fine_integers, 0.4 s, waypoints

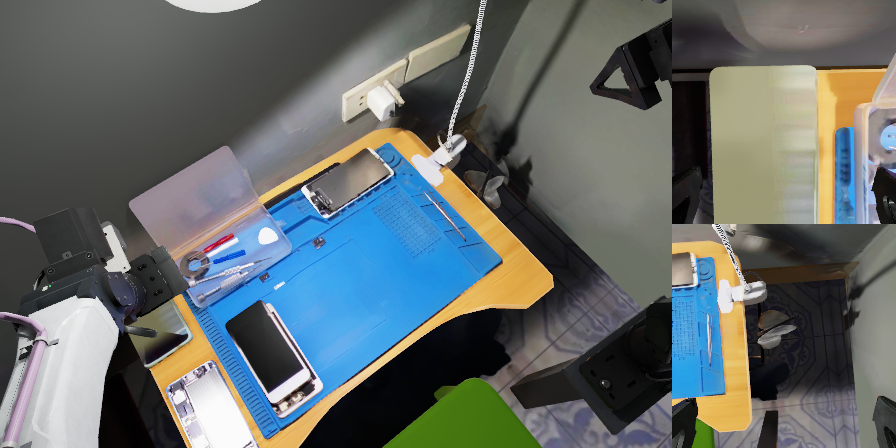R 280 -360 305, 48 -2 -88, 0 -100 2, 90. L 447 263 59, 38 -4 -93, 3 -100 5, 89. Camera 130 129 707, 36 -23 -90, -53 -85 0
27984,-35988,30528,30269,42,7707,8960,44704,26277,5881,30368,612,5902,8933

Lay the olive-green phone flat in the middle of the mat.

27975,-35982,30524,30273,43,7702,8960,44740,27490,5902,30818,863,5567,8960
